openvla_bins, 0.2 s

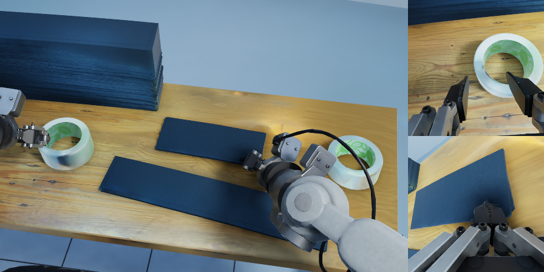R 90 44 1004, -24 -17 96, 81 50 29, 0. L -326 4 960, 8 6 100, 99 8 -9, 45. Camera 806, 0 -65 -76

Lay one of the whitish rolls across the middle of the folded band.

128 128 128 128 128 128 0 124 129 128 128 126 129 117
